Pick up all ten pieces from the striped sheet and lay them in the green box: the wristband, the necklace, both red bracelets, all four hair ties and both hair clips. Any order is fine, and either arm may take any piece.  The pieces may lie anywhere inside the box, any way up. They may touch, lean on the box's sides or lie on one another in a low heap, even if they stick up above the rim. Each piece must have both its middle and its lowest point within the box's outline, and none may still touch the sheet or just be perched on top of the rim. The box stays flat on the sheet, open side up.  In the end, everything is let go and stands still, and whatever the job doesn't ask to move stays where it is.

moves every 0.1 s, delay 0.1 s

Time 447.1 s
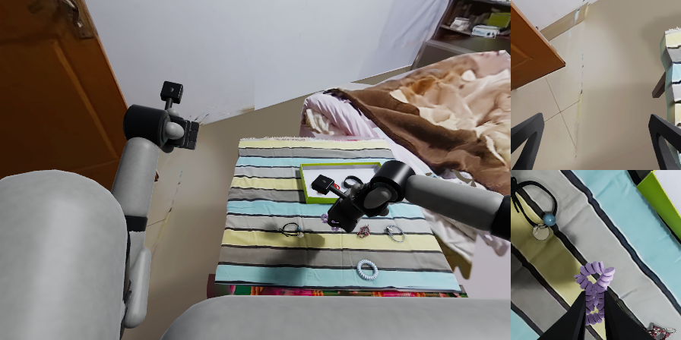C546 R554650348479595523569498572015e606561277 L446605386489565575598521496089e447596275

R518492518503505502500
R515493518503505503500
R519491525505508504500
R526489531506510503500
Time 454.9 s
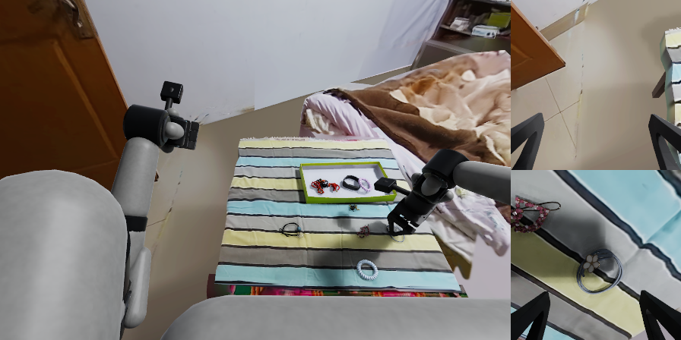C546 R601656344499600499578501563073e608552279 L446605386489565575598521496089e447596275

R503508501
R501508503
R499508504
R499508502
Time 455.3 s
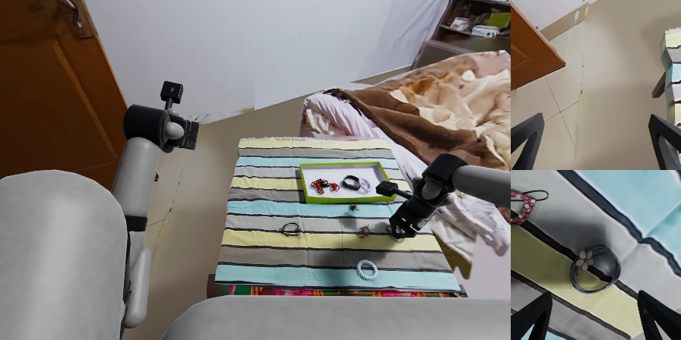C546 R604659343501600498578500563071e608554279 L446605386489565575598521496089e447596275

R498505502
R497505503
R497506504
R497506503
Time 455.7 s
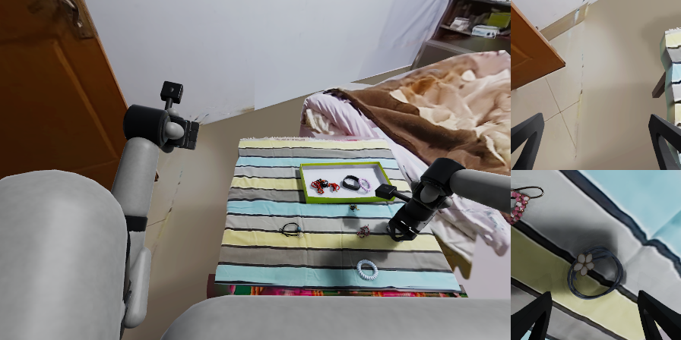C546 R604661342501600498578500563071e607555279 L446605386489565575598521496089e447596275

R497506503
R497506504
R497507504
R497508504
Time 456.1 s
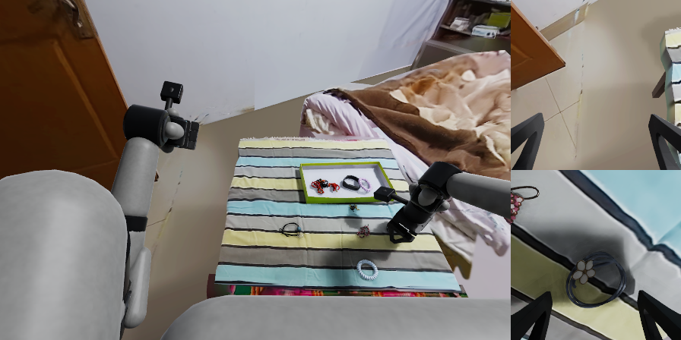C546 R604664342501600498578500563071e606557280 L446605386489565575598521496089e447596275

R498505504
R497502504
R497501504
R497501504
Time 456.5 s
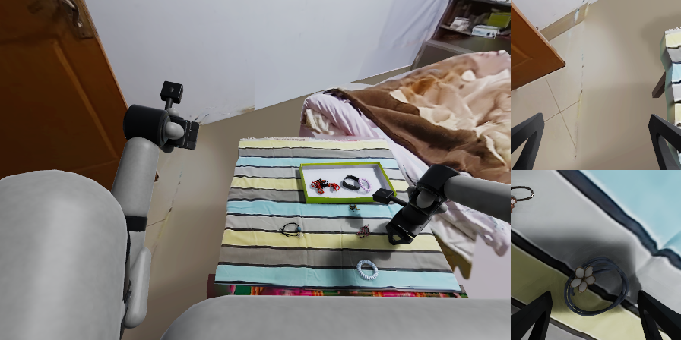C546 R604665342501600498578501563070e606558280 L446605386489565575598521496089e447596275

R500500500500500500500
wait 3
R499500501500500500460
R499501501500500500460
R500500501500500500460
R500500500500500500465
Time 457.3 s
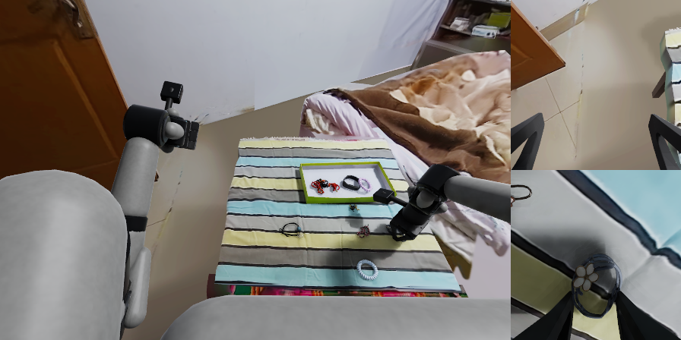C546 R604665342501600498578500563020e606558280 L446605386489565575598521496089e447596275

R500500501500500500480
R499501500500500501492
R499501500500500501492
R500501500500500500492
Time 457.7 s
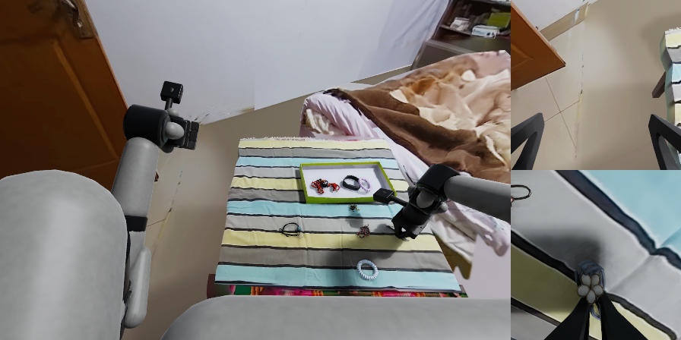C546 R604665342501600498578500563009e606557280 L446605386489565575598521496089e447596275

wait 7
R497488504500500501506
R495474509501501501500
R488470522506506503500
R489469536511511503500
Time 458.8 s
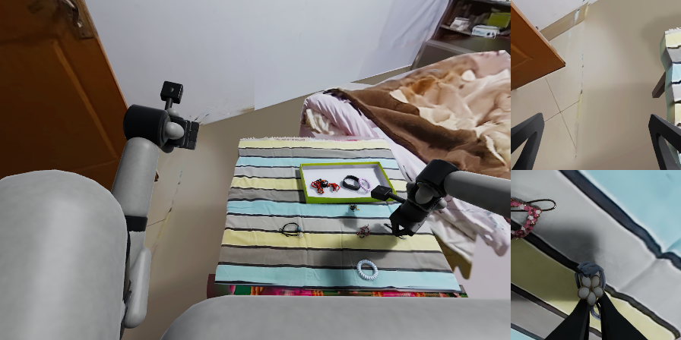C546 R600659345497600500580503560009e606556280 L446605386489565575598521496089e447596275

R487478537512511503500
R484486532510510503500
R483492524507507503500
R483495524507507503500
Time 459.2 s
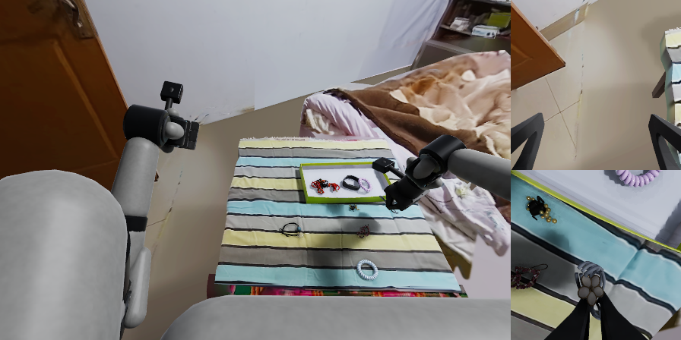C546 R595651360493599516588498548009e605557282 L446605386489565575598521496089e447596275

R485493529509510503500
R486494526508509503500
R484498525507508503500
R485500529508509504500
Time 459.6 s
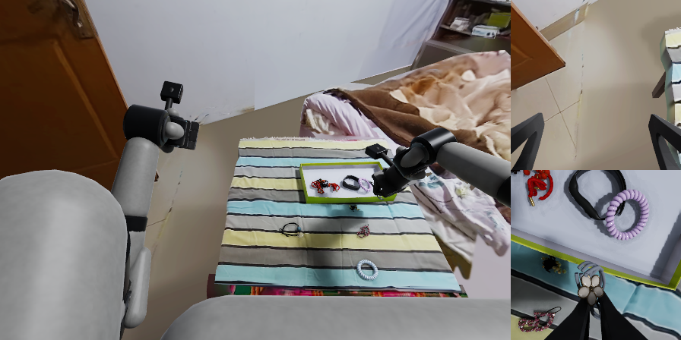C546 R589648371492596527593498536009e602562284 L446605386489565575598521496089e447596275

R485498527508508504500
R483501528509508503500
R484504529509509503500
R483505525507508503500
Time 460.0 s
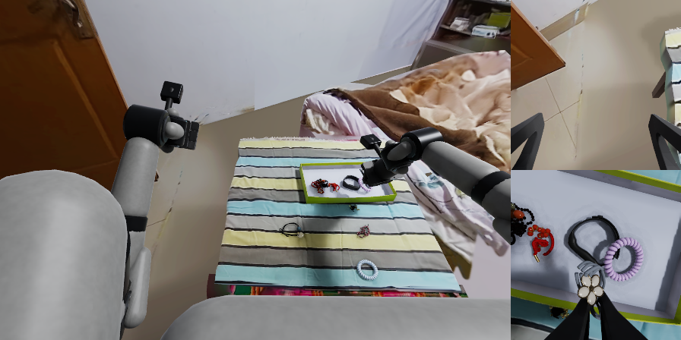C546 R583648383490591540597500524009e596568287 L446605386489565575598521496089e447596275

R490502515504504502500
R496506510503502500500
R499511509503502500500
R499512508502502500500
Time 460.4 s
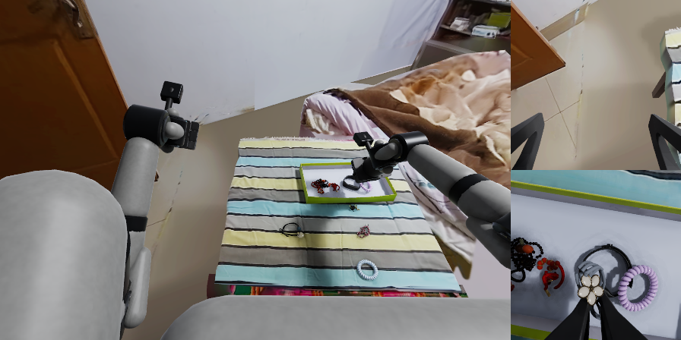C546 R581651387491589545598500519009e591571290 L446605386489565575598521496089e447596275

R494509507
R495506507502501501500
R497504507
R498504507
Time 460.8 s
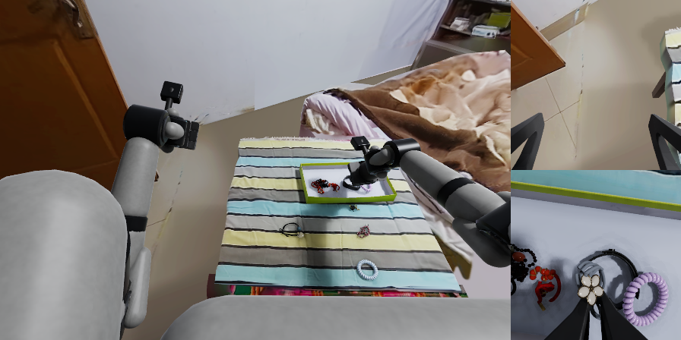C546 R579655389491588546598501518009e587573292 L446605386489565575598521496089e447596275

R498505506501501500500
R497503507
R497501506502501501500
R498500504502500501540
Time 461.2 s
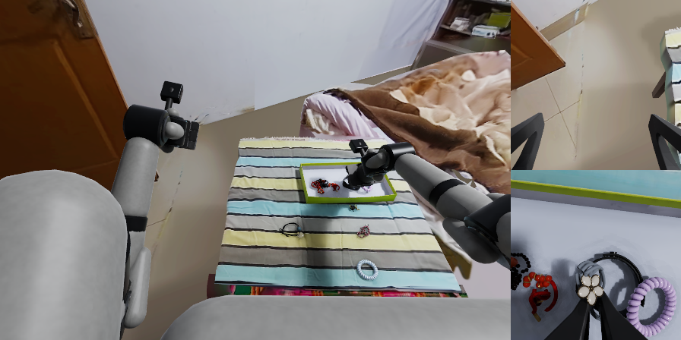C546 R579658390491588546599501516009e585573293 L446605386489565575598521496089e447596275

R499498503501500500540
R500497503501500500531
R500498503501500500512
R500498502
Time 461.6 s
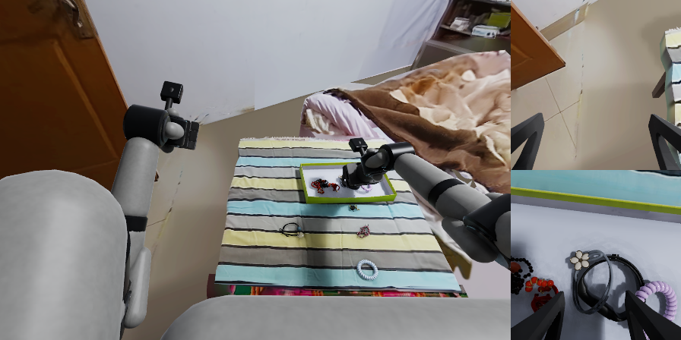C546 R579657391491588547599501517053e585573293 L446605386489565575598521496089e447596275

R500498502
hold
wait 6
R499491492
R499483483
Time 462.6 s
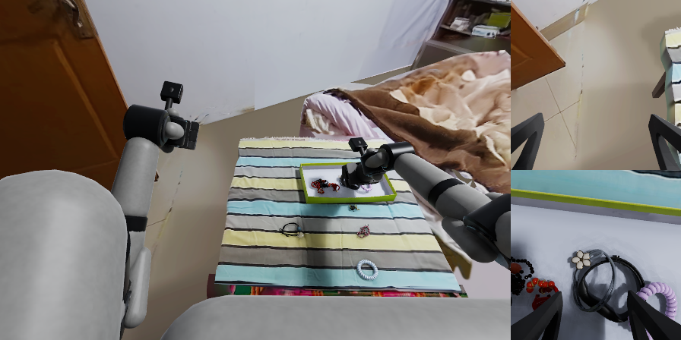C546 R576652391489586550599503517053e589573290 L446605386489565575598521496089e447596275

R505490468495496497500
R507502457491493495500
R505507460491493495500
R503504463492492495517
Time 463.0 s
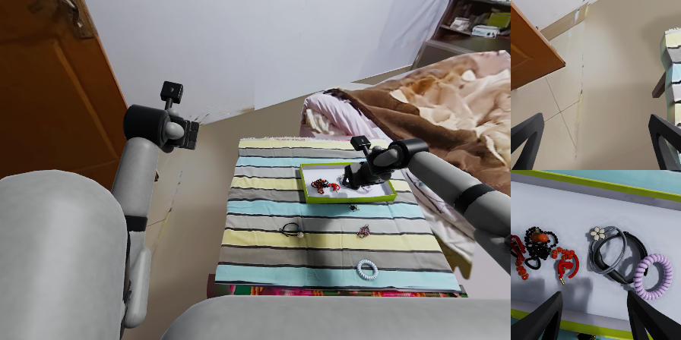C546 R576650378489590541597500526057e597572284 L446605386489565575598521496089e447596275

R502502462492491495517
R503503465492492495509
R504506463492492495500e513497486
R502505460491491495500e513497485
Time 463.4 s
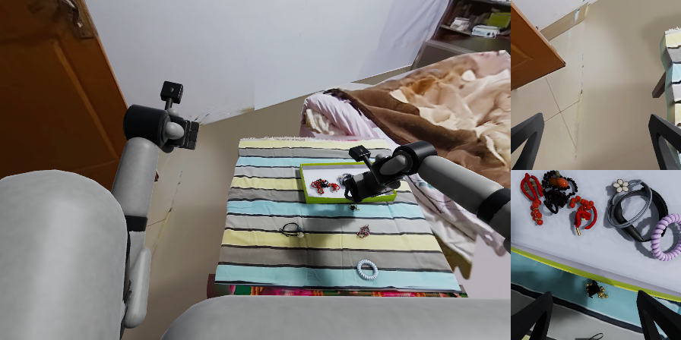C546 R575649366490594533593498536070e603569279 L446605386489565575598521496089e447596275

R501506463491492496500
R502505464492491496500
R500505461491490496500
R501505464491491496500
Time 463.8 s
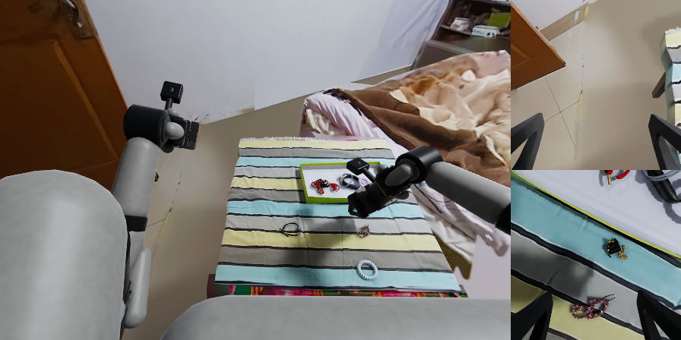C546 R574650352491597522587498549070e607566275 L446605386489565575598521496089e447596275

R502504466492492496500
R501504462492491496500
R501503466492491496500
R503504466492491495500
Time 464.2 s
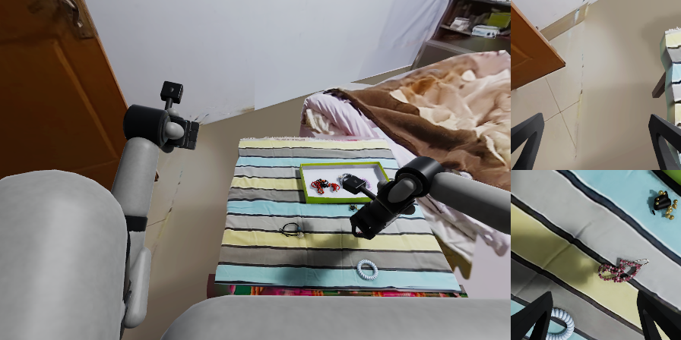C546 R573652337493599510581500559070e610562272 L446605386489565575598521496089e447596275

R502502467493491495500
R501503467492492496500
R503502481495496498500
R502503485498498499500
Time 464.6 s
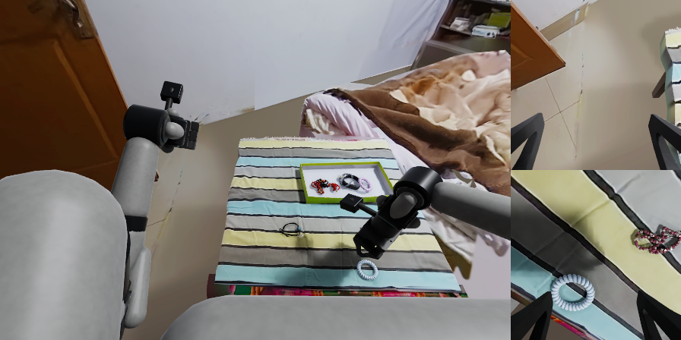C546 R573653327497600502574501567070e612559270 L446605386489565575598521496089e447596275

R501504483498499499500
R501506482498499499500
R501507482
R501506485498499499500
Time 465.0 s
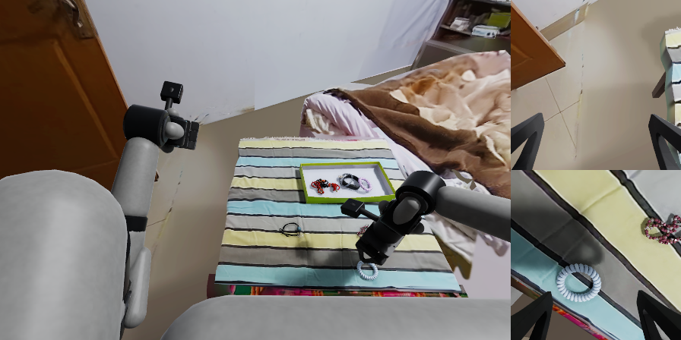C546 R573653323498600502573500569070e613558269 L446605386489565575598521496089e447596275

R501505488
R501504489
R502504488499499499500
R501505487
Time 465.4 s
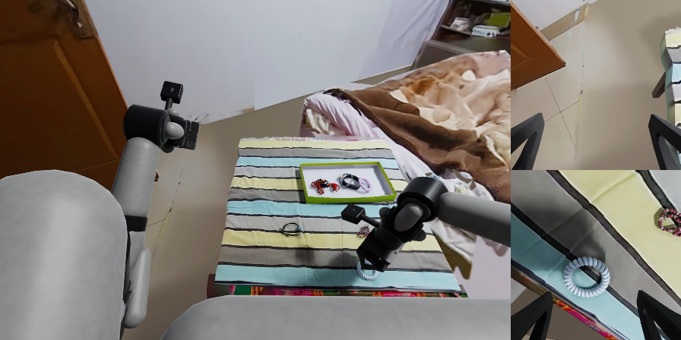C546 R573653320498600501572500569070e613558268 L446605386489565575598521496089e447596275

R501505490
R501503493
R501503495
R501503496
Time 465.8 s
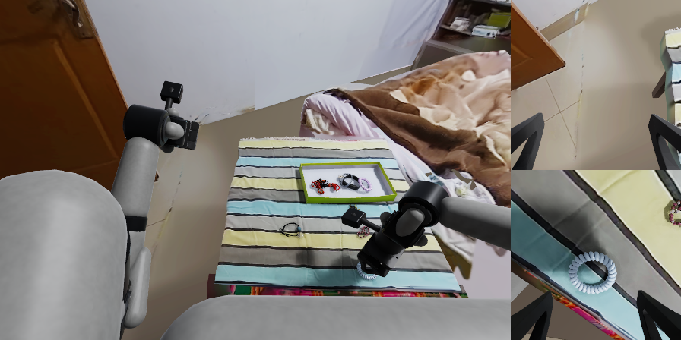C546 R573654318499600501572500570070e614558267 L446605386489565575598521496089e447596275

R501503496
R501503495
R501502497
R501502498
hold
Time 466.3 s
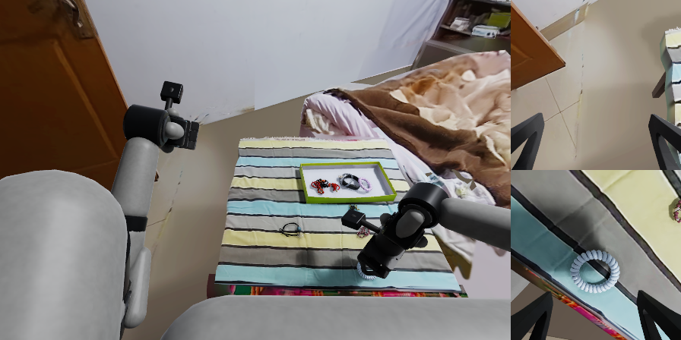C546 R573654317499600500572501570070e614558267 L446605386489565575598521496089e447596275

hold
R500509499
R500515500
R500518499
R495514500499499501500
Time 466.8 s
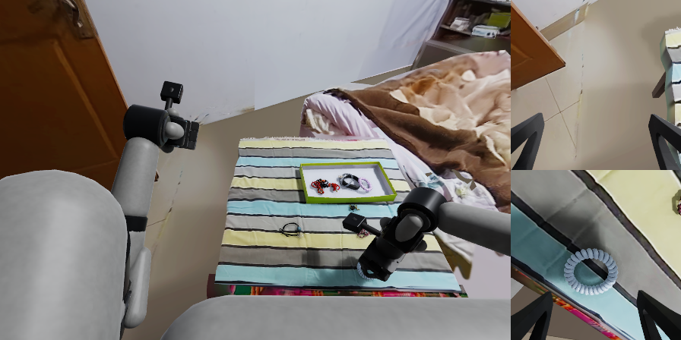C546 R574659317500600500572500569070e613559267 L446605386489565575598521496089e447596275

R496511500
R496509501
R497509501
R496507500
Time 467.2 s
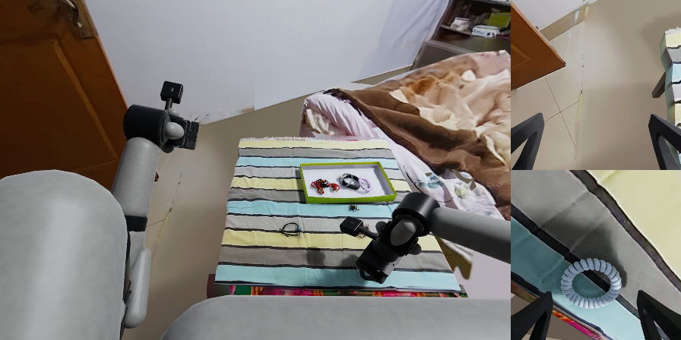C546 R574662317500600500572500570070e612562267 L446605386489565575598521496089e447596275

R497507499
R497508500
R497507500499500501460
R496503500499500501460
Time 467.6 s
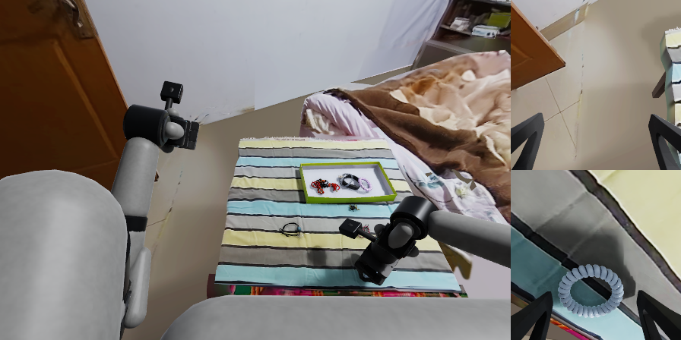C546 R574664317500600500572500570045e611563267 L446605386489565575598521496089e447596275

R497501501500500501460
R498501500500500501466
R498501500500500501480
R498501501500500501486
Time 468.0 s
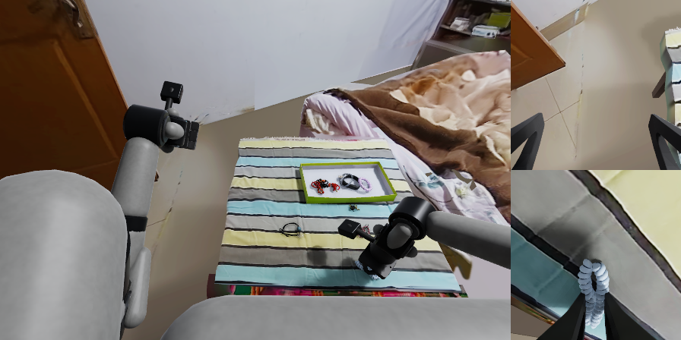C546 R574664317500600500572500570014e611563267 L446605386489565575598521496089e447596275

R498501500500500501487
R499501500500500500487
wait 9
R502489507500500500506
R505477515
R509474526503502501500
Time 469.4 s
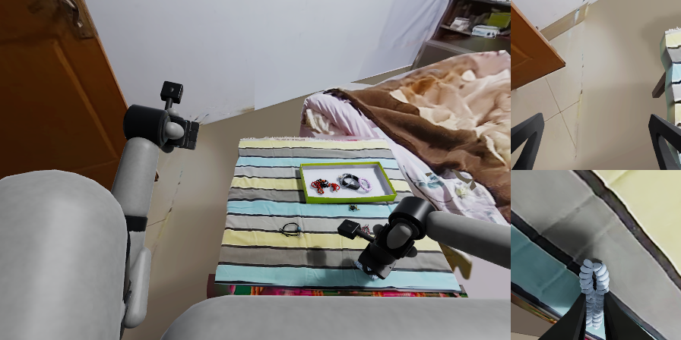C546 R572663317498600497571503570014e611562268 L446605386489565575598521496089e447596275

R514475538507505502500
R514479536508506503500
R510488521505504502500
R512489523505504502500
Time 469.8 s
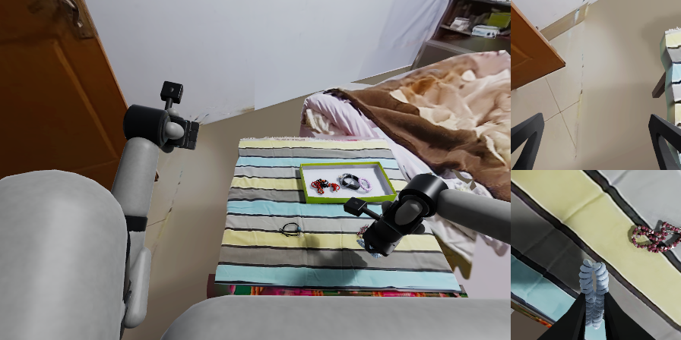C546 R576655330494600507576500565015e613559269 L446605386489565575598521496089e447596275

R512488531507505504500
R516484538509507504500
R511489524505505502500
R510490524505504502500
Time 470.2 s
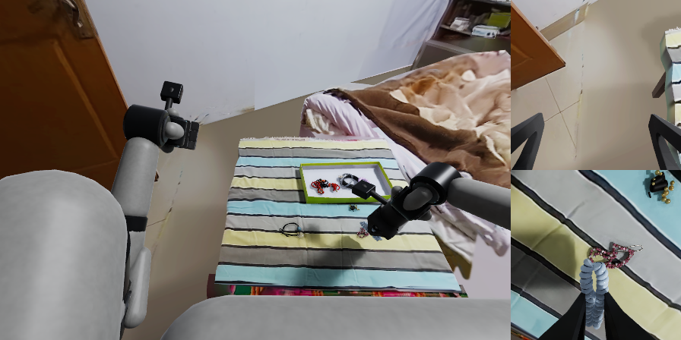C546 R580651340490598515580499560015e613558270 L446605386489565575598521496089e447596275

R510489531507505504500
R513486539509507505500
R507491525506504503500
R505492525506504503500
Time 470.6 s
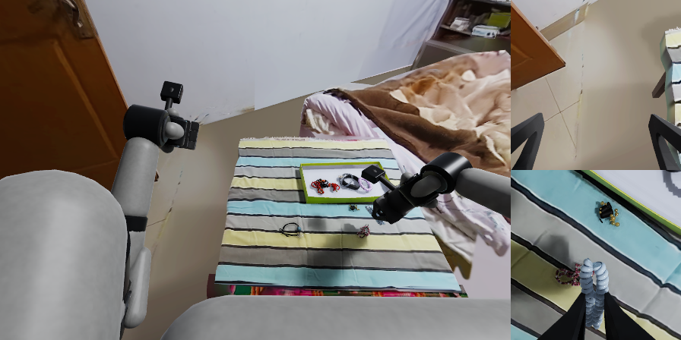C546 R584648351487596524584498554015e612558271 L446605386489565575598521496089e447596275

R507491533507505504500
R511489539508507505500
R506492525506504503500
R506493526506503503500
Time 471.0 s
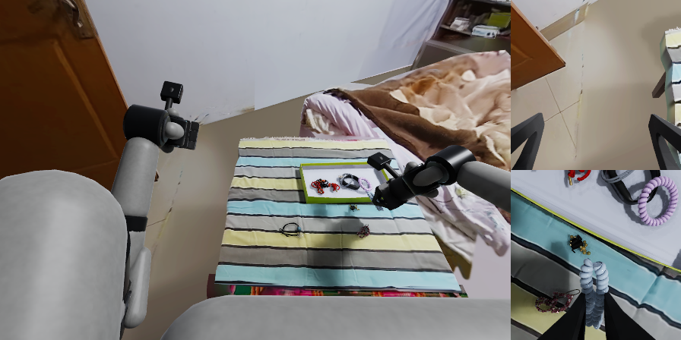C546 R587646363483593534588499547015e610561273 L446605386489565575598521496089e447596275

R509494534508505504500
R513492541509507504500
R506493527506504503500
R504499526506503503500
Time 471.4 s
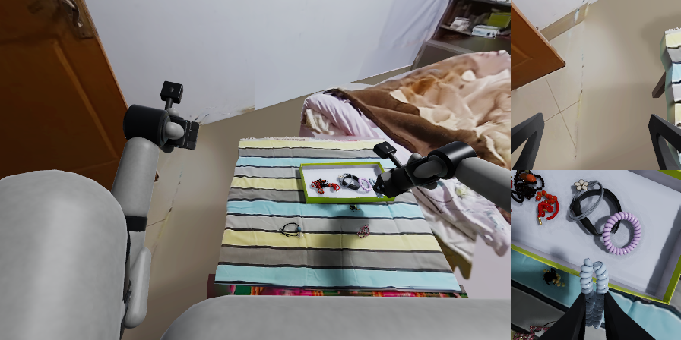C546 R591645373482589542591500541015e607565276 L446605386489565575598521496089e447596275

R507504533508505504500
R510505535508506504500
R503501525506503504500
R500504516504502502500
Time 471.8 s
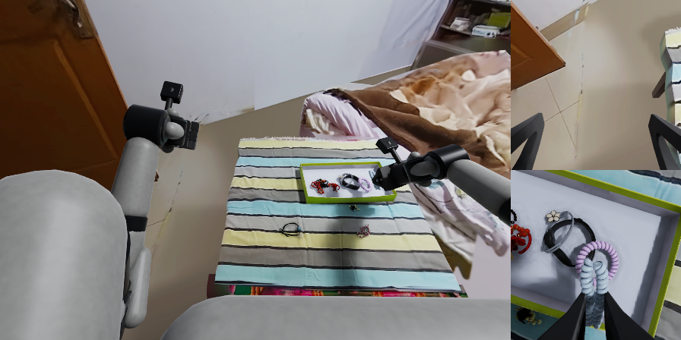C546 R594649383480584551594501535015e602569280 L446605386489565575598521496089e447596275

R501509511503501501500
R502512508
R501508508
R501505508
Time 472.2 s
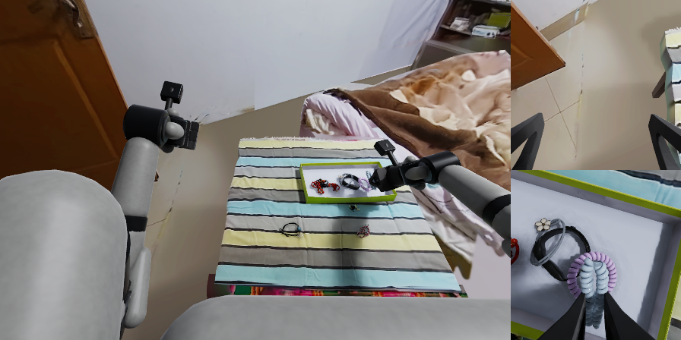C546 R594655385480583552594502534014e598572283 L446605386489565575598521496089e447596275

R501501509502501500500
R502500509
R502501508
R502501507
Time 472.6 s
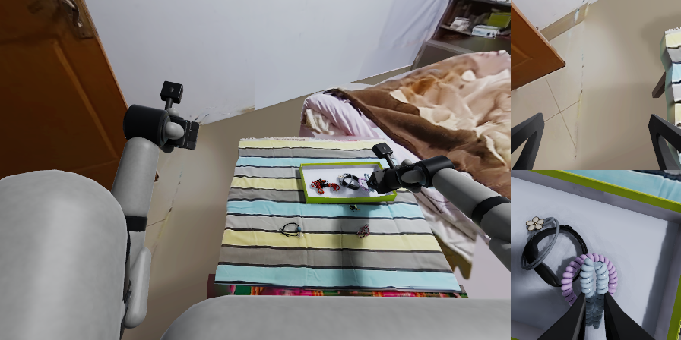C546 R594658386480583553594502534014e596573285 L446605386489565575598521496089e447596275

R502500507502501501500
R502497507502501501540
R501497504501500500540
R501496504501500499533
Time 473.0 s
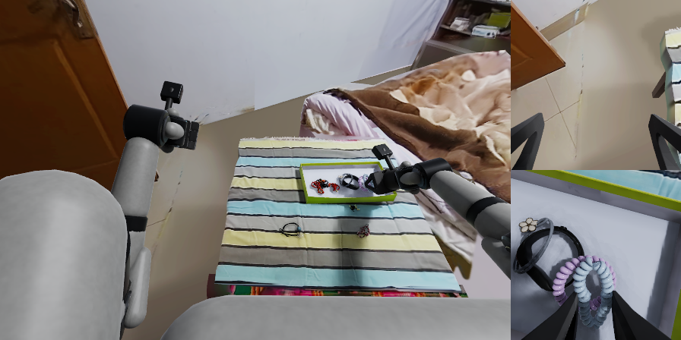C546 R594659387479582553594502533052e594574286 L446605386489565575598521496089e447596275

R501496504501500499513
R502496504501500499505
R502496504
R501496504
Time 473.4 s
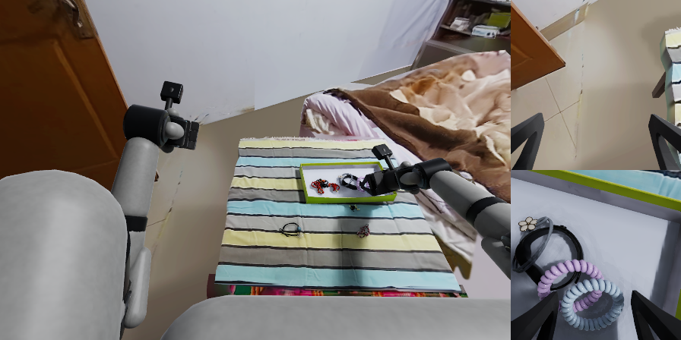C546 R594658388480582554594502533060e594574286 L446605386489565575598521496089e447596275

R501497503
hold
hold
hold
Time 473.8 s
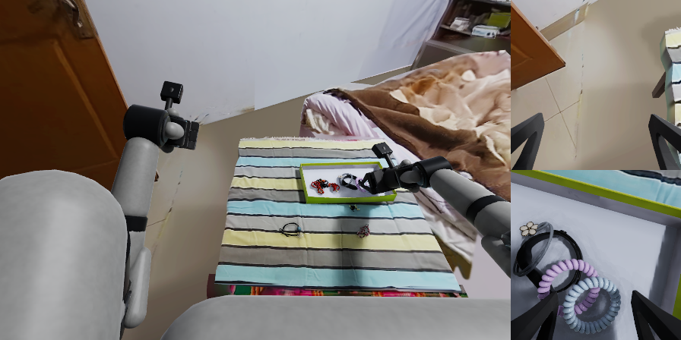C546 R594658388480582554594501533060e595573285 L446605386489565575598521496089e447596275

hold
R499492495500498499500
R496483490499496499500
R499487486498490497500
R504497482498484494500
R501500483498481494500
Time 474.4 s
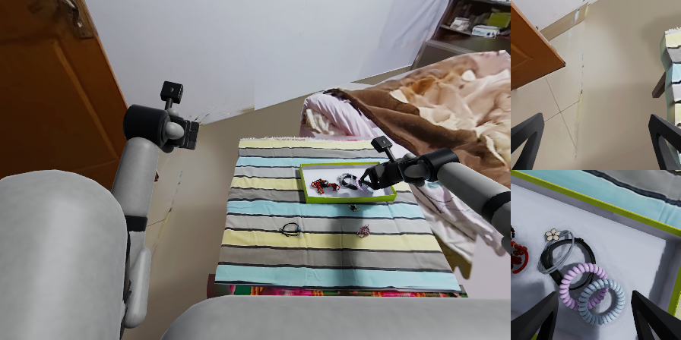C546 R592651385474583550587497549060e601569282 L446605386489565575598521496089e447596275

R498500484498481495500
R497500485498482495500
R498497487498482495500
R497498486498481495495
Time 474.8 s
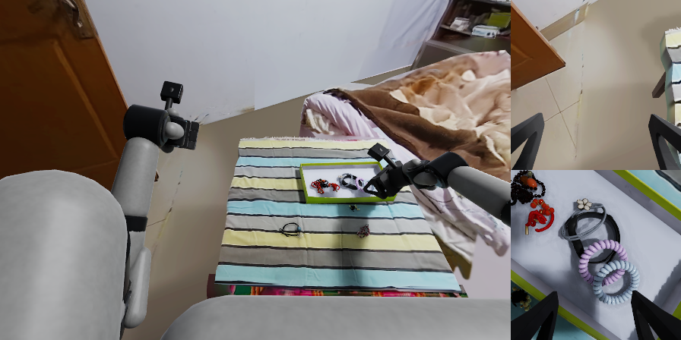C546 R590652379469585542573493568060e604565280 L446605386489565575598521496089e447596275

R497499485498481495495
R497500484498482495492
R497500484498482495494
R497501484497481495500
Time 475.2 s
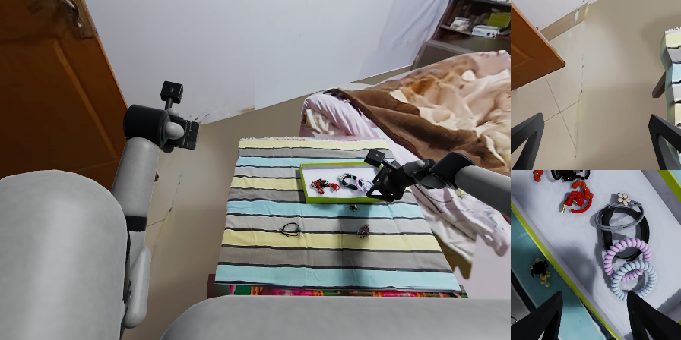C546 R588651373465589530548490587050e606561280 L446605386489565575598521496089e447596275

R497501485497481495500
R498501485498482495500
R501502483498482494500
R501503482497482494500
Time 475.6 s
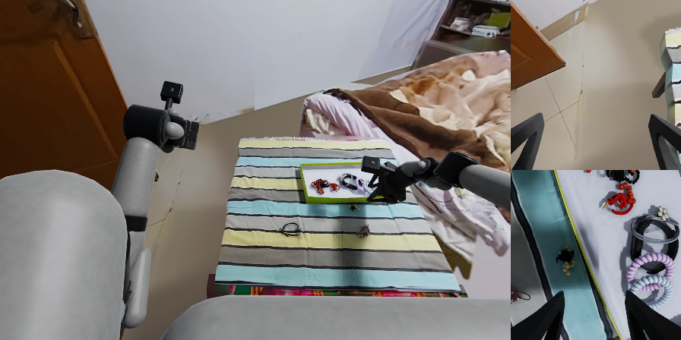C546 R586651368465591520525488596050e607559279 L446605386489565575598521496089e447596275

R499502484497482495500
R498502485498482495500
R500503484498482494500
R500504483497482494500
